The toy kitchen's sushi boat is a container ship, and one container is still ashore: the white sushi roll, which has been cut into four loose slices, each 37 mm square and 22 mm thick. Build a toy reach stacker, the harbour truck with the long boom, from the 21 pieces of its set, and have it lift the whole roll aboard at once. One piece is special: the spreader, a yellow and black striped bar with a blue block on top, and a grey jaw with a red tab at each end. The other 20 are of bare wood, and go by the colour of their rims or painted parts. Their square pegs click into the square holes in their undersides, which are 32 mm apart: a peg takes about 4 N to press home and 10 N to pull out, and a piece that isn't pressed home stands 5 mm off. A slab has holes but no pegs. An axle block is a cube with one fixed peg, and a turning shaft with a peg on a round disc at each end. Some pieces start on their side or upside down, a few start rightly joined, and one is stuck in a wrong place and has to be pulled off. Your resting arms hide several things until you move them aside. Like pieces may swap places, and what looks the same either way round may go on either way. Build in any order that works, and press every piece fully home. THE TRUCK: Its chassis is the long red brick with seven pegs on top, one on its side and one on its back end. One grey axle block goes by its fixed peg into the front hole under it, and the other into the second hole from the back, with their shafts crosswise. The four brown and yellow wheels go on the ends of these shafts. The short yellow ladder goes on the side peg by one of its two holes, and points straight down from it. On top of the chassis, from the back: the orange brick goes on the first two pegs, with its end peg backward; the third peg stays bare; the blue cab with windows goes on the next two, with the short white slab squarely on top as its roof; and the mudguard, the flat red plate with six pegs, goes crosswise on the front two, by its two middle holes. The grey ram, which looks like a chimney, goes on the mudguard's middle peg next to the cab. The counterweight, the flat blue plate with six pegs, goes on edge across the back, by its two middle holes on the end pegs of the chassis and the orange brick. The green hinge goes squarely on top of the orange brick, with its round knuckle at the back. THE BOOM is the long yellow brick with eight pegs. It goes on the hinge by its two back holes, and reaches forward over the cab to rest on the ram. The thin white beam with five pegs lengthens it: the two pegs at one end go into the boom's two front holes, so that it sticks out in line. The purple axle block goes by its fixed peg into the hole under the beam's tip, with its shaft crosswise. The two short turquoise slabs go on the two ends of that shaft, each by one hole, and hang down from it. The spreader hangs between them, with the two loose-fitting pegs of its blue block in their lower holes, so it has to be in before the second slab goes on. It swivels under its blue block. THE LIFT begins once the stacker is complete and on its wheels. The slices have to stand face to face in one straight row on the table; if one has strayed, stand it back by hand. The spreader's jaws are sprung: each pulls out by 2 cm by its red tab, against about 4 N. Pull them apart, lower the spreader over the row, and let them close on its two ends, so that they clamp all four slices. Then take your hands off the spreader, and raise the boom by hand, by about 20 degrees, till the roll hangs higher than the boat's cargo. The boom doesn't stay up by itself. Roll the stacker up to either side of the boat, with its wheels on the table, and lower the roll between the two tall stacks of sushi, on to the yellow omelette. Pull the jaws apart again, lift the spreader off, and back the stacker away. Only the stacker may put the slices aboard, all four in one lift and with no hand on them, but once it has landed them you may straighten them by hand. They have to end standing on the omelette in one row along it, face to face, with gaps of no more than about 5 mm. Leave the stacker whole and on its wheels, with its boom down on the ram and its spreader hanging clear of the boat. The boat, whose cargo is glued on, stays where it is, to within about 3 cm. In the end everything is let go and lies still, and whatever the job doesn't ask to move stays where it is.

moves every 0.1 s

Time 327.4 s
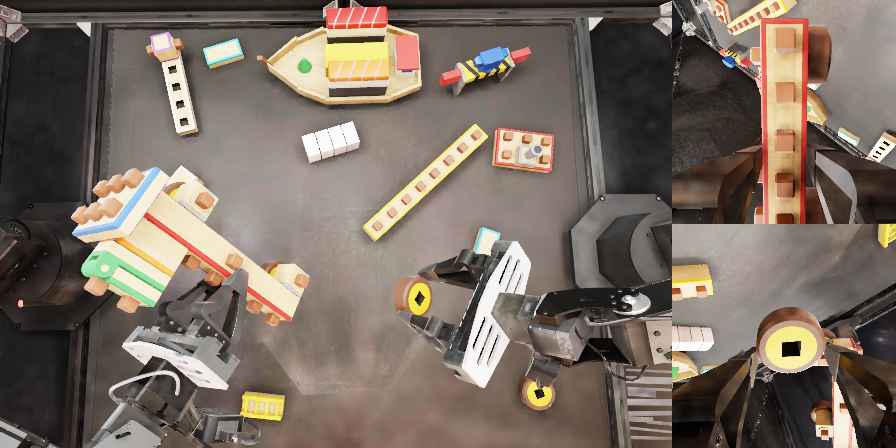C582 R525631245437577507453469418051 L476622252543555572577436503031

R450475509502490514490
R455480508501492511490
R461485506500493508490
R474491504500496505490
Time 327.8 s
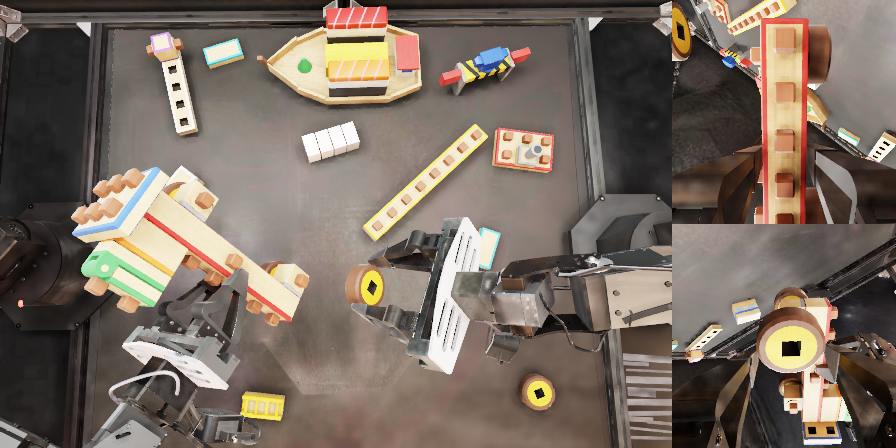C582 R511623248427568501465464413051 L476622252543555572577436503031

R477499502500498504490
R478505500500498503490
R478507501500498502490
R480506502500498502490
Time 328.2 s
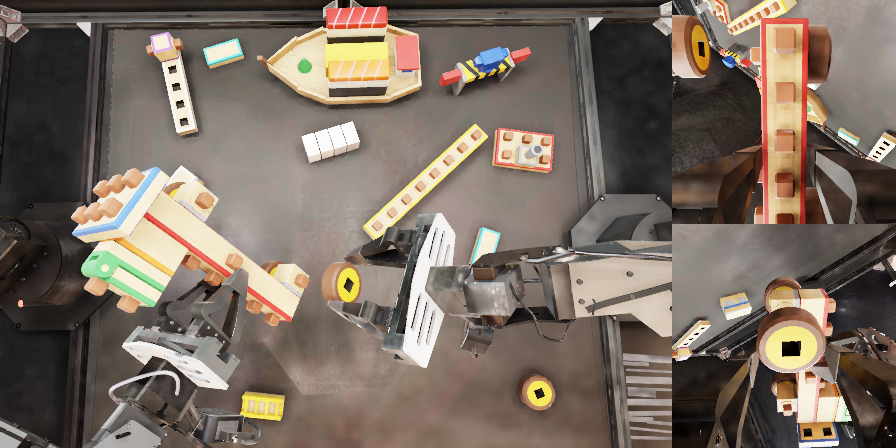C582 R504624248424566500468463413051 L476622252543555572577436503031

R486504501
R490506500
R492506499
R491507500
